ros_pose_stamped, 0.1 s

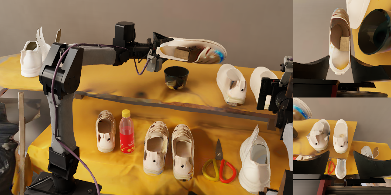R 301 -298 328, 98 11 -14, 11 -99 -1, 86. L 466 79 387, 40 -91 -9, -5 8 -100, 67. Camera -592 -130 827, 82 23 -52, 27 -96 0
right_pose: {position: {x: 0.3012, y: -0.2977, z: 0.3275}, orientation: {x: -0.753, y: -0.040, z: -0.656, w: 0.041}}
right_gripper: {position: 0.0861}
left_pose: {position: {x: 0.4661, y: 0.0786, z: 0.3865}, orientation: {x: -0.157, y: 0.721, z: -0.662, w: 0.132}}
left_gripper: {position: 0.0666}

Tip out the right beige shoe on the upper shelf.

right_pose: {position: {x: 0.3012, y: -0.2977, z: 0.3315}, orientation: {x: -0.750, y: -0.040, z: -0.659, w: 0.041}}
right_gripper: {position: 0.0870}
left_pose: {position: {x: 0.4653, y: 0.0703, z: 0.4039}, orientation: {x: -0.110, y: 0.720, z: -0.671, w: 0.139}}
left_gripper: {position: 0.0256}
